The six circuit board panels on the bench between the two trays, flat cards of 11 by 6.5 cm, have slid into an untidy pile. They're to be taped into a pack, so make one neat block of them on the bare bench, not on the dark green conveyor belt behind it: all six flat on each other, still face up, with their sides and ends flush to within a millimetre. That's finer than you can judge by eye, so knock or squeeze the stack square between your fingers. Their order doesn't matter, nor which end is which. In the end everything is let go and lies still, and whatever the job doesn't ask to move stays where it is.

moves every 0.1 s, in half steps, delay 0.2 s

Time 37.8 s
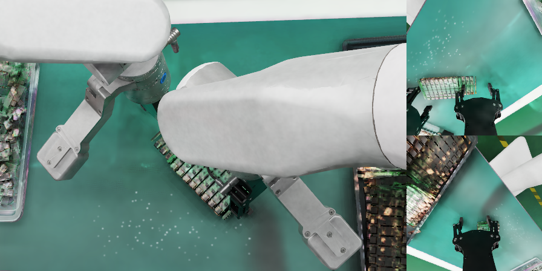C572 R493675280508599493427501431071e546559265 L460674303492600497430497571069e401566297

R497500507 L506506472492502498500
R497500507 L506506472492502498500
R497500507 L506506472493502497500
R497500507 L506506472494502499500
R497500507 L506506472493500500500
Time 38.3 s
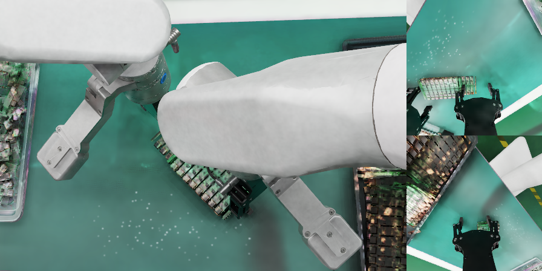C572 R493675280508599493427501431071e546559265 L460674303492600497430497571069e401566297

R497500507 L506506472493500500500
R497500507 L506506472493502500500
R497500507 L506506472493502497500
R497500507 L506506472493502497500
R497500507 L506506472493502500500
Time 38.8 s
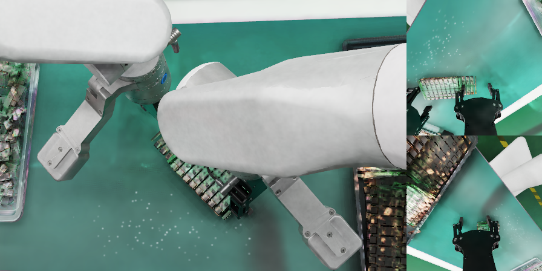C572 R493675280508599493428501431071e546559265 L460674303492600497430497571069e402566297

R497500507 L506506472493502500500
R496500505 L506506472493502500500
R497500507 L506506472493502497500
R497500507 L506506472493502497500
R497500507 L506506472492500498500
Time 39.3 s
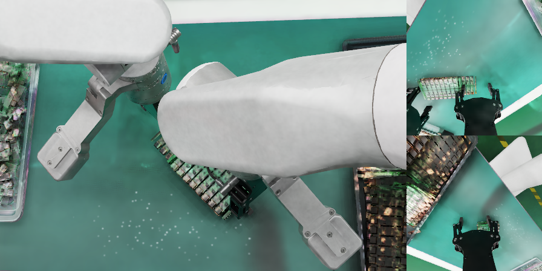C572 R493675280508599493428501431071e546559265 L460674303492600497430497571069e402566297

R497500507 L506506472493500500500
R497500507 L506506472493502500500
R496500505 L507506474494502499500
R496500505 L506506472493502497500
R497500507 L506506472493502497500
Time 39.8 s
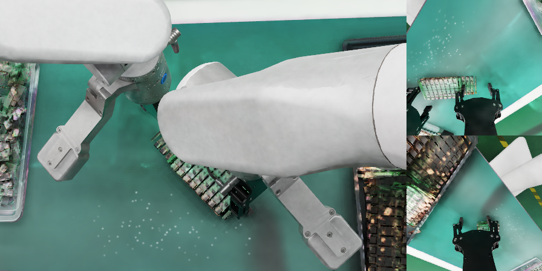C572 R493675280508599493428501431071e546559265 L460674303492600497430497571069e401566297

R497500507 L506506472493502500500
R497500507 L506506472493502500500
R497500507 L506506472493502500500
R496500505 L506506472492502498500
R497500507 L506506472493502497500
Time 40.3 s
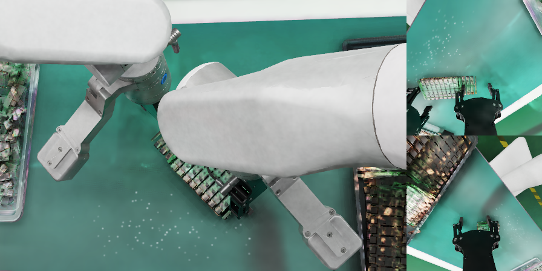C572 R493675280508599493428501431071e546559265 L460674303492600497430497571069e401566297

R497500507 L506506472494500499500
R497500507 L506506472493500500500
R497500507 L506506472493502500500
R497500507 L507506474492502498500
R497500507 L507506474493502497500
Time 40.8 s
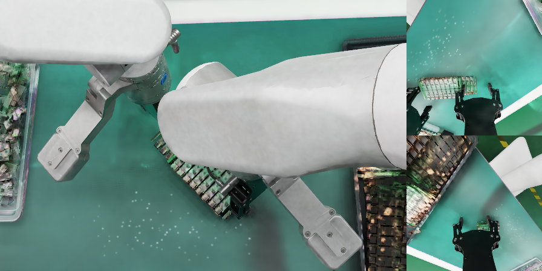C572 R493675280508599493428501431071e546559265 L460674303492600497429497571069e401566297

R497500507 L506506472494502499500
R497500507 L506506472494502499500
R497500507 L506506472493502500500
R497500507 L504506473492502498500
R497500507 L504506473493502497500
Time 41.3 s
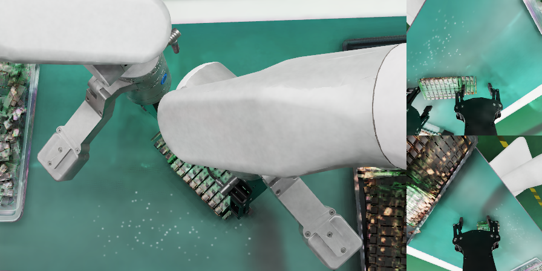C572 R493675280508599493428501431071e546559265 L460674303492600497430497571069e401566297

R497500507 L506506472494502499500
R497500507 L506506472493502500500
R497500507 L504506473493502500500
R497500507 L504506473493500500500
R497500507 L506506472493500500500
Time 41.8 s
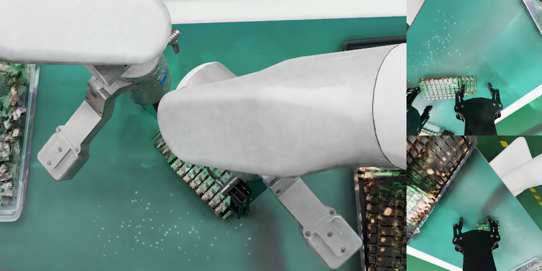C572 R493675280508599493428501431071e546559265 L460674303492600497430497571069e401566297

R497500507 L506506472494502499500
R497500507 L504506473493502497500
R497500507 L504506473492502498500
R497500507 L504506473493502500500
R497500507 L504506473493502500500
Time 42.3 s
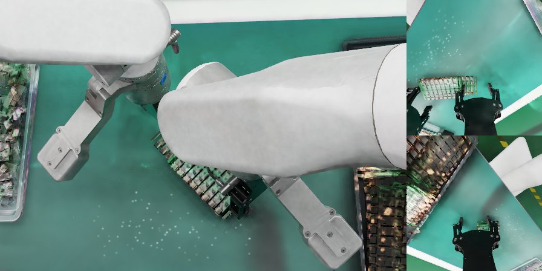C572 R493675280508599493428501431071e546559265 L460674303492600497430497571069e401566297

R497500507 L504506473494502499500
R497500507 L504506473494502499500
R504498502 L493502493493502500500
R511496498 L480498510493502500500
R506496501 L474498519
R497496507 L475498521
